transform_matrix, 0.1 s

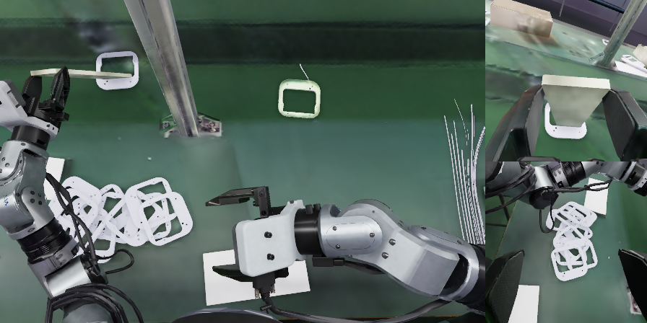R 177 29 257, -3 87 -50, 97 14 18, 72. L 430 315 164, 99 -4 -13, 0 -96 29, 45. Camera 151 13 700, 26 -3 -97, 3 -100 3
right matrix: -0.223 0.974 -0.032 0.177 0.479 0.138 0.867 0.029 0.849 0.178 -0.498 0.257; gripper: 0.072
left matrix: 0.133 0.000 0.991 0.430 0.291 -0.956 -0.039 0.315 0.947 0.294 -0.127 0.164; gripper: 0.045

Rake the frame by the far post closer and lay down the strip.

right matrix: -0.224 0.974 -0.032 0.177 0.480 0.139 0.866 0.029 0.848 0.178 -0.498 0.258
left matrix: 0.128 -0.045 0.991 0.396 0.300 -0.950 -0.082 0.309 0.945 0.308 -0.108 0.167; gripper: 0.000
